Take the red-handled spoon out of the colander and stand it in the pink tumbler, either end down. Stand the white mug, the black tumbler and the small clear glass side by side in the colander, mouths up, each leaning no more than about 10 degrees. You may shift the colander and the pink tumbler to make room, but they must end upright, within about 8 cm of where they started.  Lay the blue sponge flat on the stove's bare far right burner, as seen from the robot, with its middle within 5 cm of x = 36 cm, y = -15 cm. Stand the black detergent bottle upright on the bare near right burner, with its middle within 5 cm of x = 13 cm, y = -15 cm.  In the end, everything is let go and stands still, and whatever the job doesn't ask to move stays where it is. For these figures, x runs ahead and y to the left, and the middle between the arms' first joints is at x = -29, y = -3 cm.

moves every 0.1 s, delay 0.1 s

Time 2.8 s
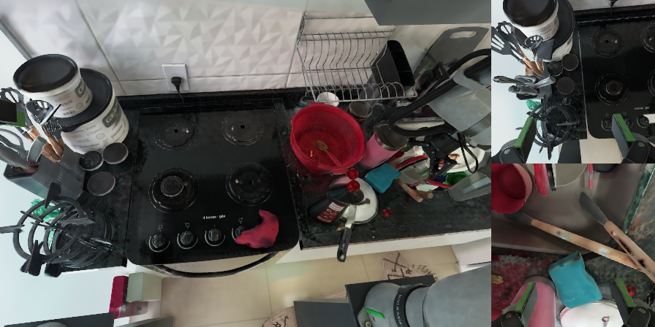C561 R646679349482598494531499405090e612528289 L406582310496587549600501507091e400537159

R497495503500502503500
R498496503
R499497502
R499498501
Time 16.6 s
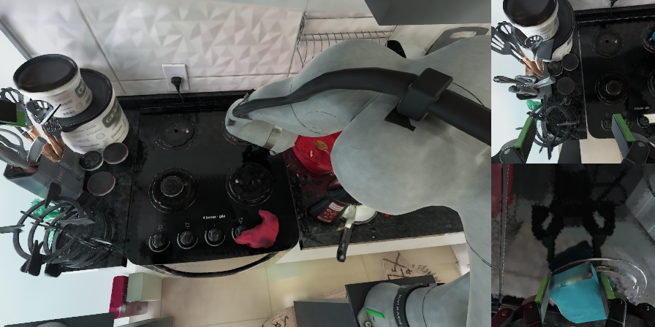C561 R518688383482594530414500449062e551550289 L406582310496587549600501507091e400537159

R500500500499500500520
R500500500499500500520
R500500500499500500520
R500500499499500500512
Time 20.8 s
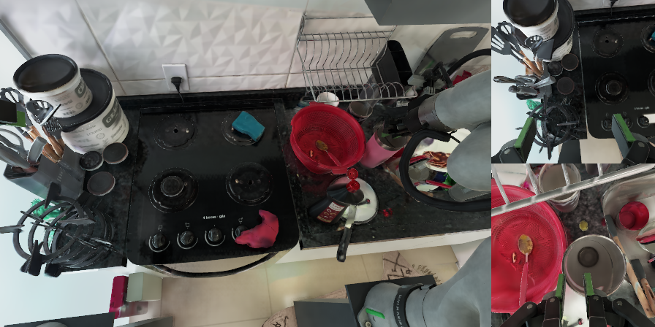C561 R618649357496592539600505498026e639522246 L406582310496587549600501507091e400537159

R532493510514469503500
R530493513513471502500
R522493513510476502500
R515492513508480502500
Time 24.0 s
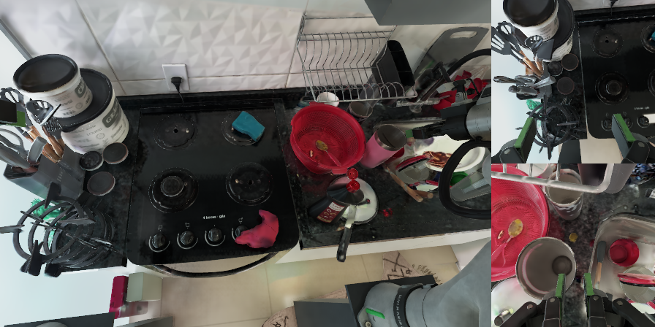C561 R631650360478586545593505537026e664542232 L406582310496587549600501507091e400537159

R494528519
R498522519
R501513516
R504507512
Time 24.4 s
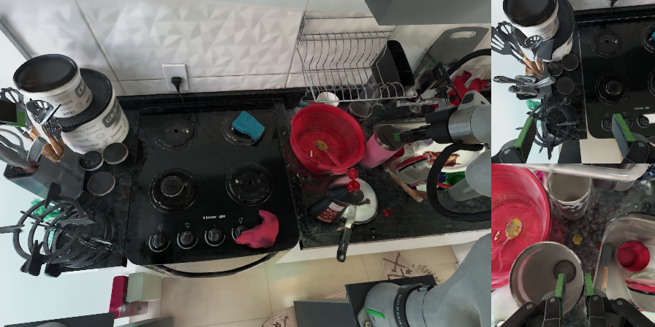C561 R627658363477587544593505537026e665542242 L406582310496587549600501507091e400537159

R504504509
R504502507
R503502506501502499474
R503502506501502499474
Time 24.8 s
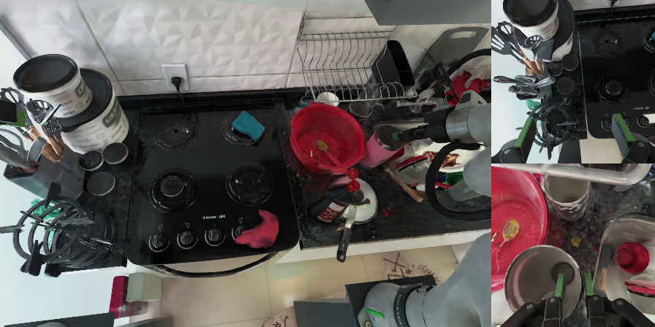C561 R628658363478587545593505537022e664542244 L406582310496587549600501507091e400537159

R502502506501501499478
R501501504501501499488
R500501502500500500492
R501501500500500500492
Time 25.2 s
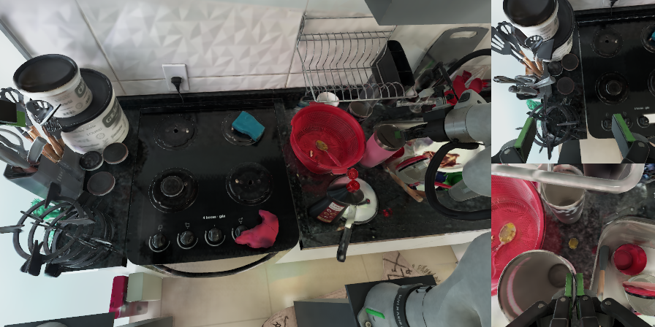C561 R628658365479586546593504536007e664542246 L406582310496587549600501507091e400537159

R501501499500500500492
hold
hold
hold
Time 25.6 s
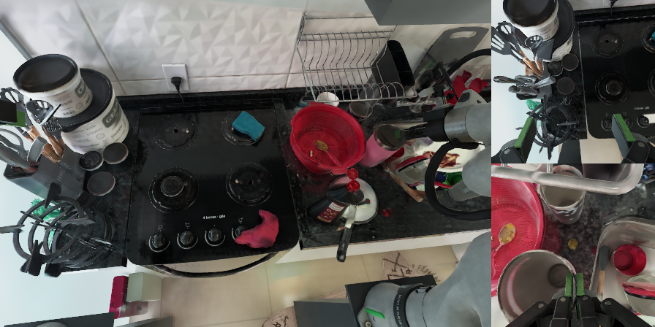C561 R629658365479586546593504535007e664542244 L406582310496587549600501507091e400537159

hold
R501496497
R502490495
R507490483
R512490472
R514493462
R513494456
R509497461
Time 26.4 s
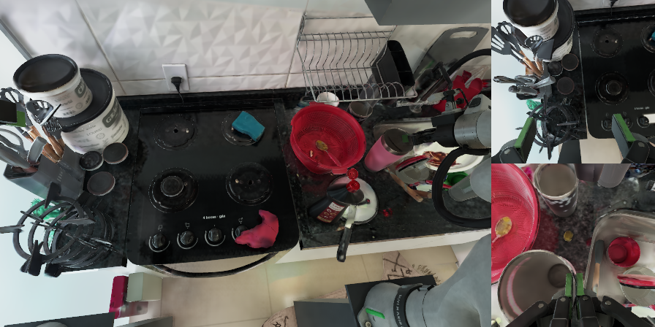C561 R634658357481586547594503534007e663541238 L406582310496587549600501507091e400537159

R504499468
R498502480
R494502490
R493502494
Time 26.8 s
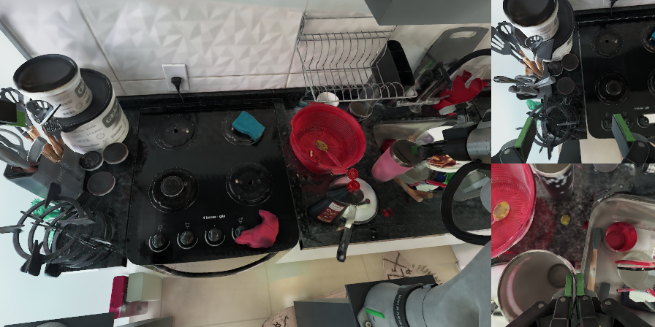C561 R637658351481586547594503534007e662541230 L406582310496587549600501507091e400537159

R492502494
R492502494
R492502494
R493502494
R492502494
R493502494
R493502495
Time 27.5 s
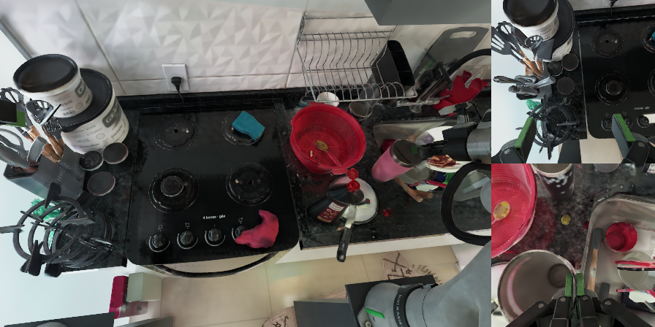C561 R637658351481586547594503534007e662541230 L406582310496587549600501507091e400537159

R493503495499498501518
R493503495499498501518
R494503495499499501518
R497500497499499501508
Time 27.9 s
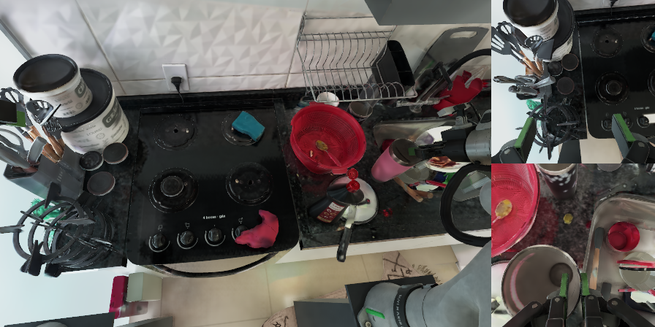C561 R635659349479586546593503536025e662541230 L406582310496587549600501507091e400537159

hold
R501498501
R501498501
R501498500
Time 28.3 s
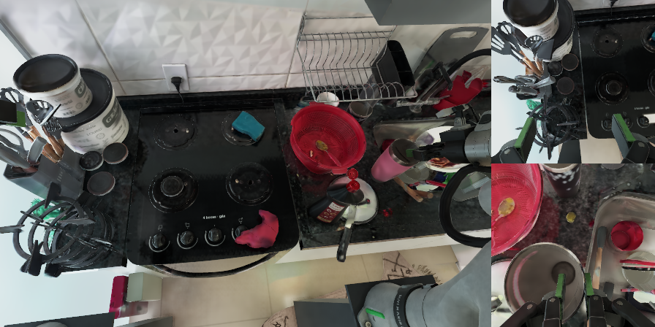C561 R635660349479586546593504536025e662541230 L406582310496587549600501507091e400537159

R501498500
hold
hold
R501493496
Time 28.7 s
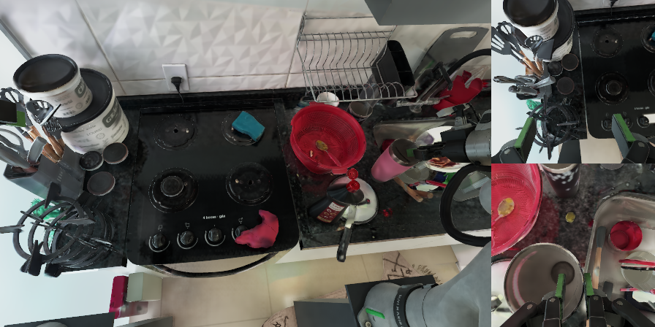C561 R636659349479587545593504536025e662540229 L406582310496587549600501507091e400537159

R502486493
R504478489
R504473486
R502473486
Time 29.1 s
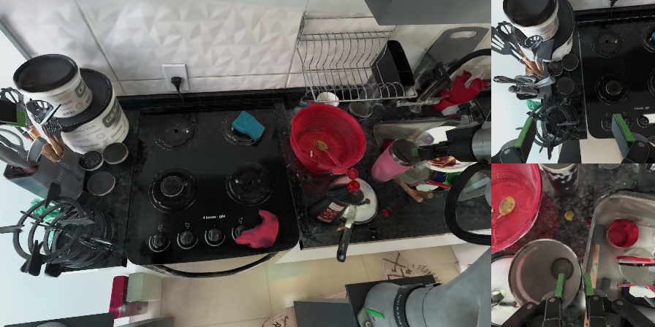C561 R637655347480587544593503536025e660539224 L406582310496587549600501507091e400537159

R500474487
R494474491502500500500
R489474495
R470483511502500496500
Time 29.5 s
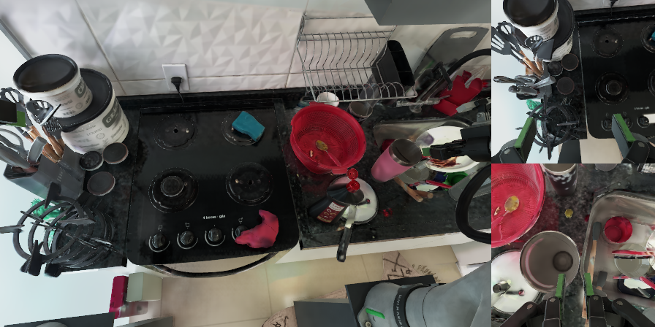C561 R638646343481587545593501535025e655538215 L406582310496587549600501507091e400537159

R454493526502499493500
R441505534499501493500e473451586
R437515537495502492500e458444606
R443521532493504491500
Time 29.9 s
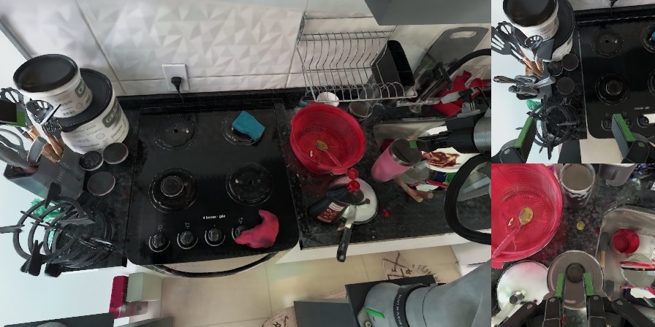C561 R621645349482588545593500537025e650531226 L406582310496587549600501507091e400537159

R454523529493506490500
R461526520493510488500
R462526513493514488500
R456526502493518488500
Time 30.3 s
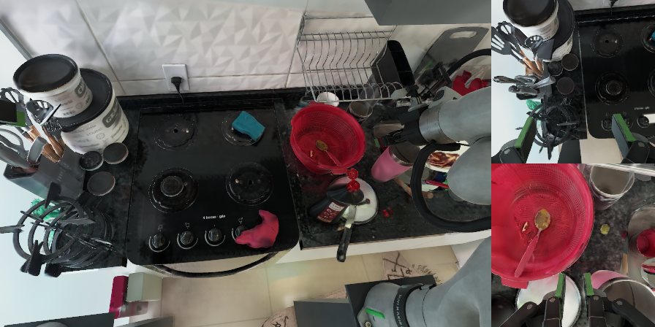C561 R604654352490593535595498532025e635520250 L406582310496587549600501507091e400537159

R450524494494521489500
R451520495496520491500
R456517500497518493500
R469512507499514495500
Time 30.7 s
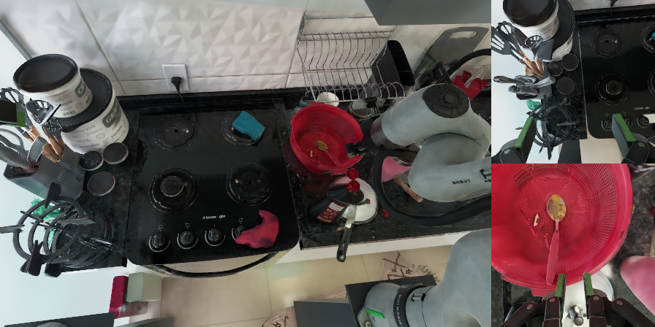C561 R589662347503596526598492518025e617516263 L406582310496587549600501507091e400537159

R478510512500510498500
R488507513501507501500
R493505512501504502500
R496503511501503503500
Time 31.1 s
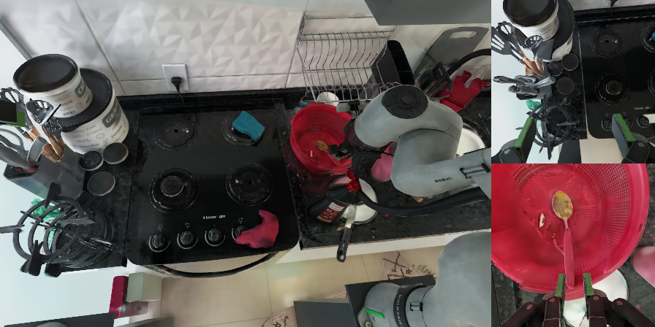C561 R583665347510597524599488509025e615517268 L406582310496587549600501507091e400537159

R496501511502502502500
R496499511502502502500
R496499511
R496499509
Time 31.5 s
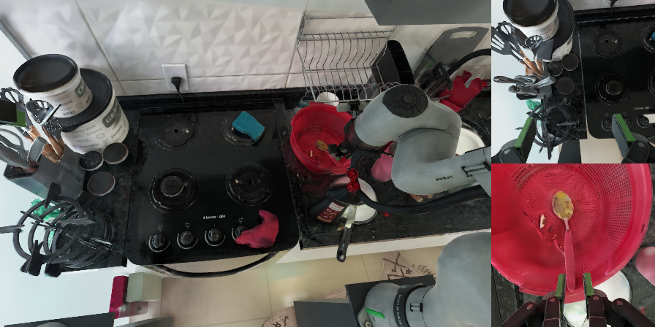C561 R583665348508597524599489508025e617518270 L406582310496587549600501507091e400537159

R497499506
R498500503
hold
hold
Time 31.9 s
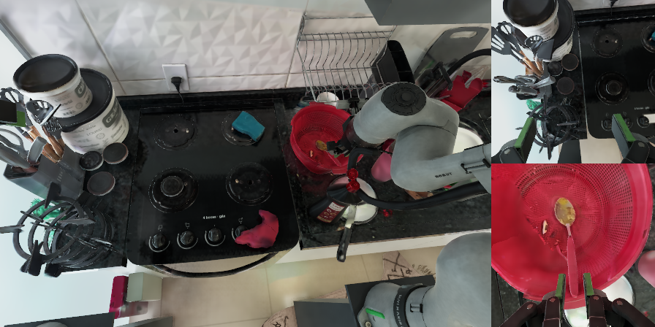C561 R582665349508597525599490507025e618519271 L406582310496587549600501507091e400537159

hold
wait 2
R501507502
R501514504
R500528509
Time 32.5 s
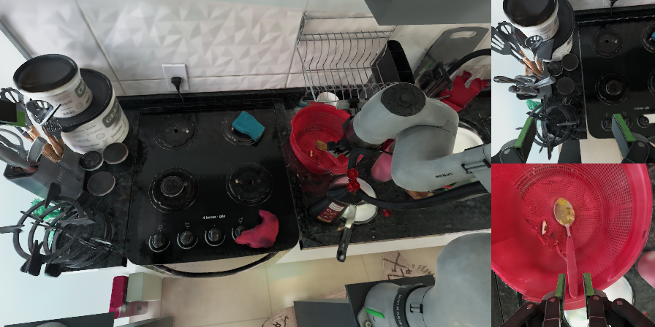C561 R583667350509596525599489507025e620520273 L406582310496587549600501507091e400537159

R498539513
R495542514
R493540513498500503500
R492532512498500503500
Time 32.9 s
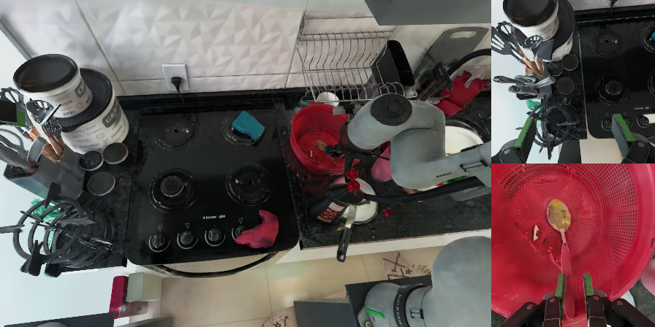C561 R584676353510596526599488507025e626527282 L406582310496587549600501507091e400537159

R493525510
R494514508
R495506506
R497500505
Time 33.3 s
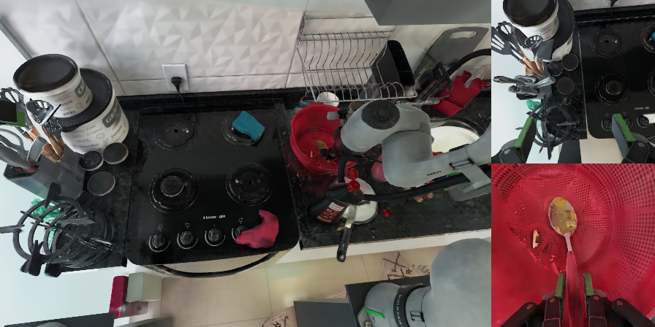C561 R582683354509597524599489507025e631534288 L406582310496587549600501507091e400537159

R498498504
R499497504501500500474
R499497503501500500474
R499497503501500500478
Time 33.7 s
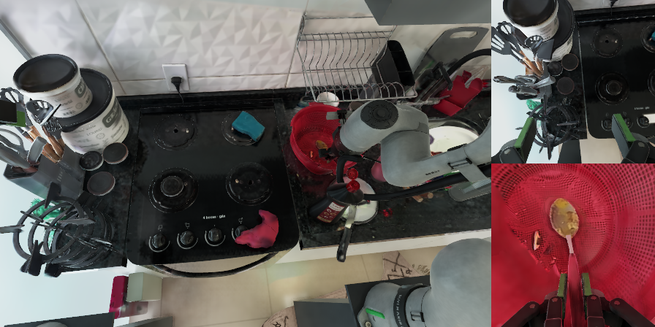C561 R582683355509597524599489507013e631535289 L406582310496587549600501507091e400537159

R499497502501500500486
R499498501501500500487
R500498500501500500487
R500498500
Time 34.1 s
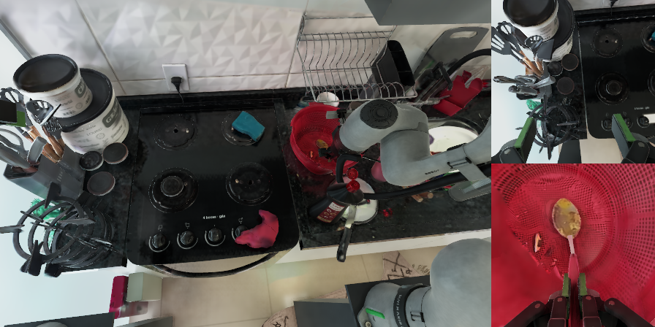C561 R582683355509597525599489507013e631535289 L406582310496587549600501507091e400537159

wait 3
R500493498
R500488496
R500480494
R501473489
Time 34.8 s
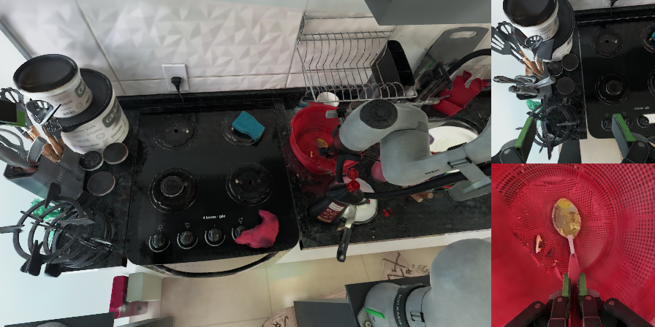C561 R581682356509596526599489507013e631534288 L406582310496587549600501507091e400537159

R503474487
R505478486
R506486488
R505492489
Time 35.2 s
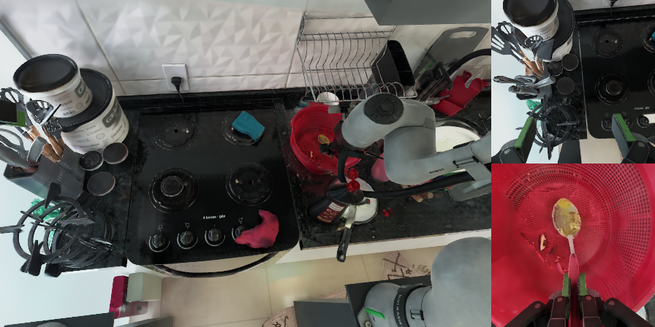C561 R581675355510596527599489505013e628529284 L406582310496587549600501507091e400537159

R503496491497499501490
R502498492497499502490
R501498493498498502490
R501498493498498502490
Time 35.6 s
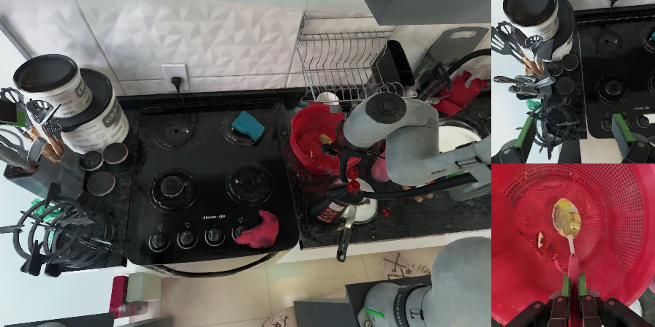C561 R582675354510596526599488505013e626527282 L406582310496587549600501507091e400537159

R501499494
R501499496
R500499498
hold
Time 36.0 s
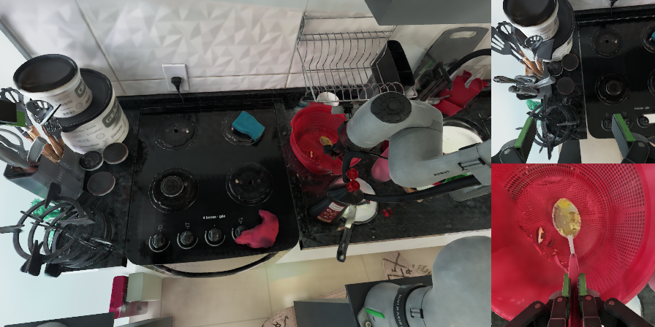C561 R582674352508597525599490507013e627527281 L406582310496587549600501507091e400537159

hold
hold
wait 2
R503492499500496496490
R506484498501492492490
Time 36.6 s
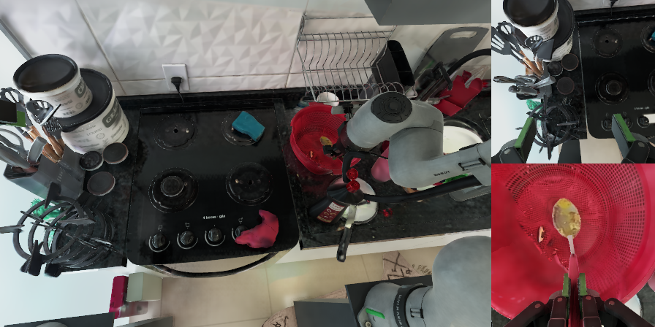C561 R582674352508597525599490508013e625525279 L406582310496587549600501507091e400537159

R513470496500484481490
R521459494500478472490
R528454493498476463490
R533452493496475457490
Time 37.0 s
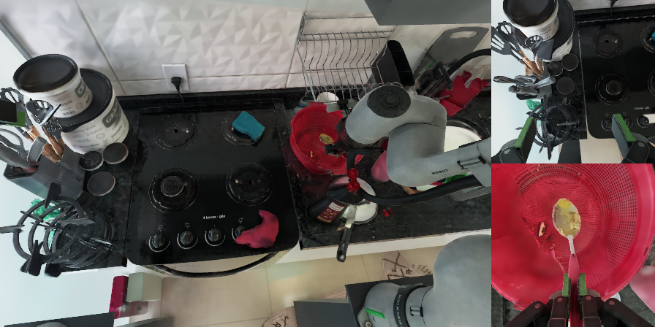C561 R583665352519595526593474527013e615520272 L406582310496587549600501507091e400537159

R536450494494475455490
R536449496492475455490
R538445497489475456490
R538442497486475457490e415502440
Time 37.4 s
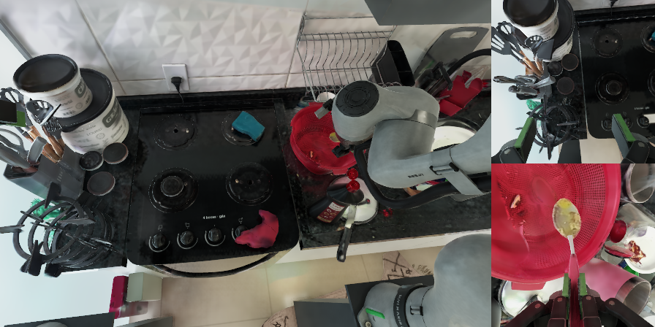C561 R591653349548583527565445553013e593514259 L406582310496587549600501507091e400537159

R535437497484474459490
R532434496482474461490
R532433495480474463490
R531434494479474465490
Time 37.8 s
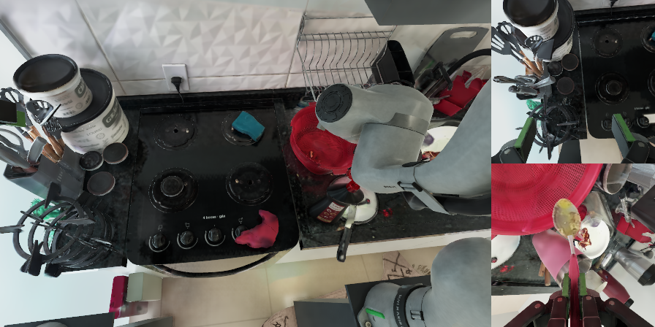C561 R601637348569566530523440577013e575515243 L406582310496587549600501507091e400537159

R530439493476475468490
R530444491474476470490
R531453491473477470490e489510460
R532461491472477470490e492509467
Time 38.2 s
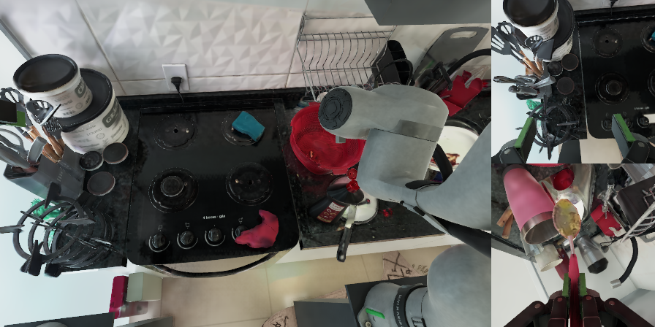C561 R610622346579552534486462591013e569518230 L406582310496587549600501507091e400537159

R533475492473478470490
R533485493474479471490
R525504498482485482490
R517520502488490493490
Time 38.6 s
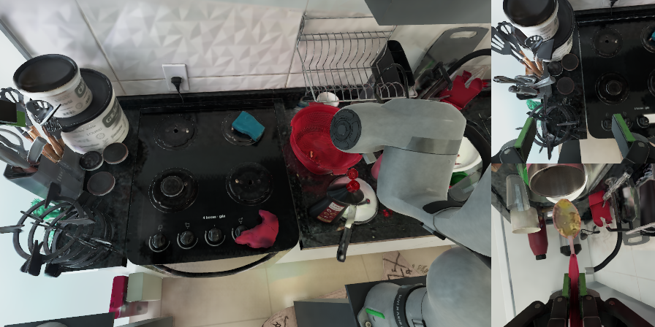C561 R619617343584539538462492592013e566520225 L406582310496587549600501507091e400537159

R513534509492495504490
R510544513493497510490
R511551516493499515490e529483559
R511556518494500519490e540482565
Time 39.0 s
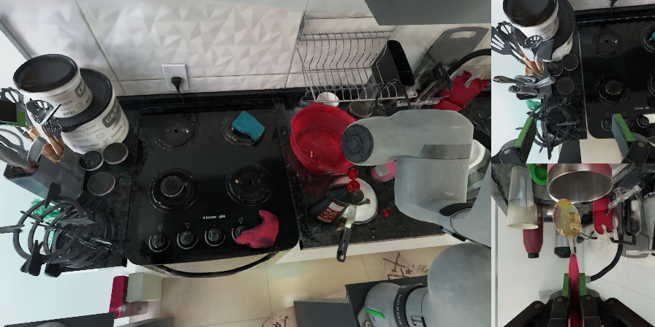C561 R626627342582544538456503590013e568518232 L406582310496587549600501507091e400537159

R509555519494500521490
R508555519494501522490
R507555518494501523490
R506556517494501523490
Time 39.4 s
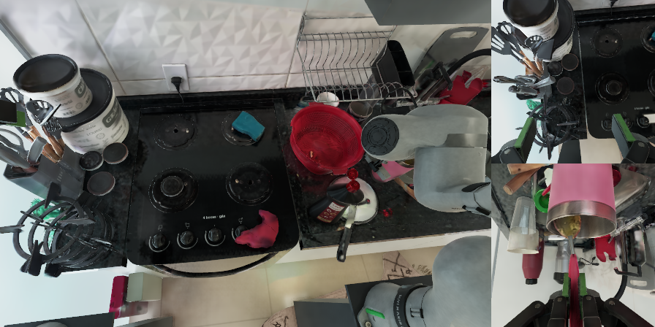C561 R631641344573559534455504589013e578515246 L406582310496587549600501507091e400537159

R503552516496501521490
R501548515497502518490
R498540514499502514490
R497532513500502510490
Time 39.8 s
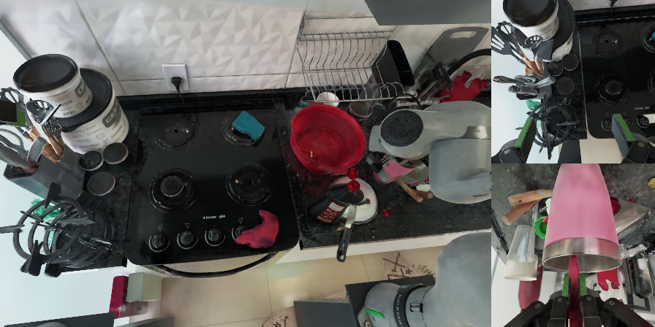C561 R633653345563572529455504589013e595513258 L406582310496587549600501507091e400537159

R497522513502502506490
R498513513503502503490
R499507513503502502490
R501504512503502501490
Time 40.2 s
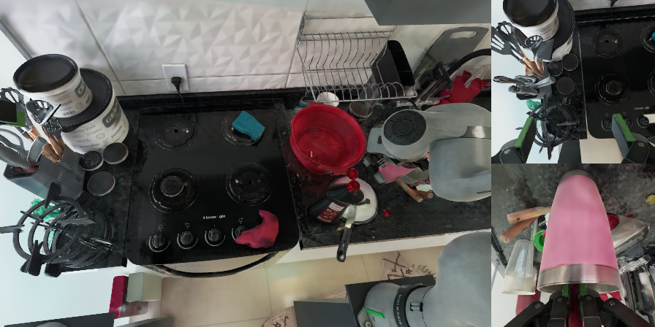C561 R632658345560575528455503589013e604514262 L406582310496587549600501507091e400537159

R501503512503501501490
R501502511503501501490
R500503509503501501490
R499504506
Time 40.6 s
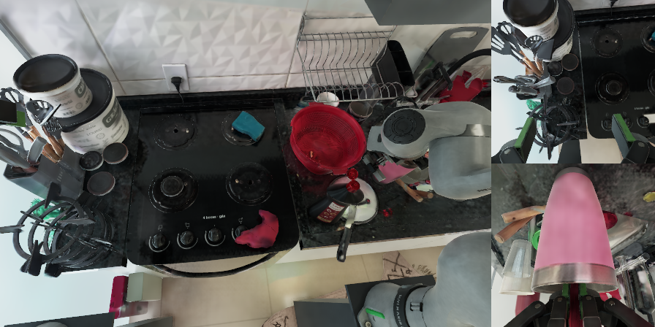C561 R633657347560574529456501590013e607514263 L406582310496587549600501507091e400537159

R499503503
R498502502
hold
hold
